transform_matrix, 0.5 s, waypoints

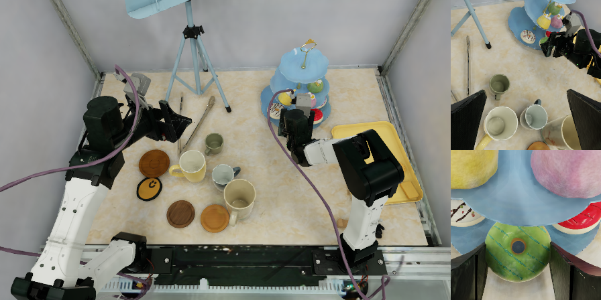R 460 -193 42, 89 -15 -42, -15 -99 5, 60. L 290 165 325, 75 -62 -25, -52 -77 37, 89. Camera -160 12 950, 49 4 -87, 1 -100 -4
right matrix: 0.425 -0.146 0.893 0.460 -0.015 -0.988 -0.154 -0.193 0.905 0.053 -0.422 0.042; gripper: 0.060
left matrix: 0.417 -0.518 0.747 0.290 0.145 -0.773 -0.617 0.165 0.897 0.366 -0.248 0.325; gripper: 0.089

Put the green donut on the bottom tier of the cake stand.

right matrix: 0.395 -0.154 0.906 0.476 -0.054 -0.988 -0.144 -0.194 0.917 0.008 -0.399 0.044; gripper: 0.056
left matrix: 0.417 -0.518 0.747 0.290 0.145 -0.773 -0.617 0.165 0.897 0.365 -0.247 0.325
